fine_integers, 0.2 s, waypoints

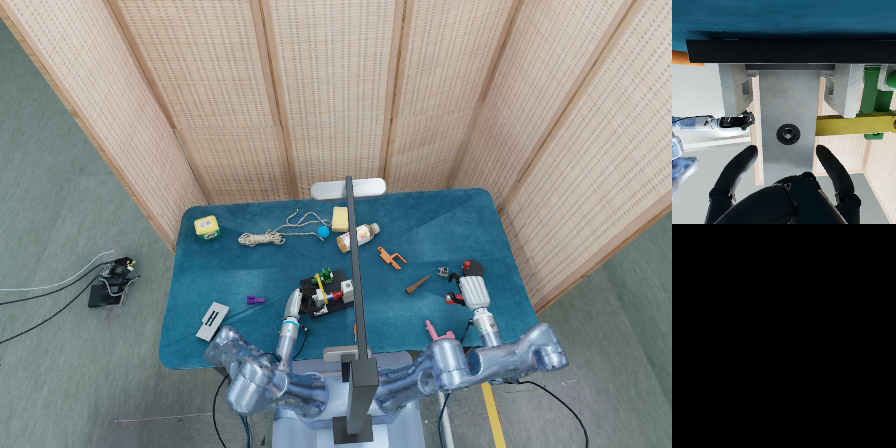R 320 -365 194, 36 72 -60, 86 0 52, 30, tips -31 98 112, -51 121 134, -52 87 95, -55 85 65, -70 83 53. L 352 77 87, 25 -97 0, 97 25 0, 51, tips 25 95 124, 45 132 141, 38 76 82, 48 74 63, 62 70 51. Camera -181 36 1406, 54 -2 -84, -6 -100 -1
31980,-36508,19355,-16429,-20860,-13073,2985,-3138,9844,11202,-5146,12082,13399,-5242,8680,9493,-5506,8459,6478,-7042,8275,5310,35182,7673,8716,10216,13219,-10255,5121,2457,9450,12382,4487,13239,14056,3823,7580,8241,4826,7447,6322,6243,7026,5122

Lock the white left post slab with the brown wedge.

31980,-36506,19350,-16431,-20854,-13081,3471,-3130,9850,11188,-5143,12060,13392,-5242,8680,9492,-5506,8459,6478,-7042,8275,5310,35225,7830,8640,10208,13284,-10210,5792,2454,9456,12375,4487,13189,14050,3822,7580,8240,4826,7447,6322,6234,7027,5108
